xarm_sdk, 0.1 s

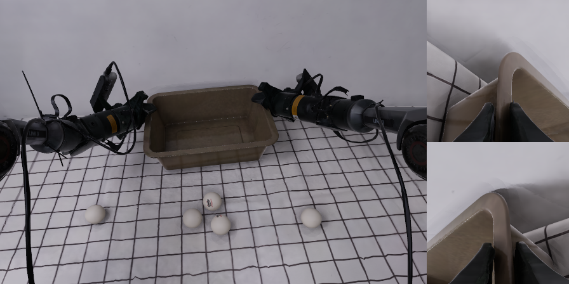R 603 -85 82, 71 57 -41, 5 -62 -78, 14. L 568 198 89, 80 -46 -39, 8 -56 82, 10. Camera 10 16 551, 69 3 -73, 0 -100 -4
right.set_servo_cartesian([602.8, -84.9, 82.3, -117.7, -28.3, -37.5])
right.set_gripper_position(116)
left.set_servo_cartesian([568.4, 198.1, 89.4, 115.5, -24.1, 48.9])
left.set_gripper_position(88)

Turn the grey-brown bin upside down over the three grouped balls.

right.set_servo_cartesian([602.0, -84.9, 84.9, -117.1, -27.9, -37.7])
right.set_gripper_position(90)
left.set_servo_cartesian([567.4, 196.3, 91.9, 115.3, -24.4, 48.6])
left.set_gripper_position(55)
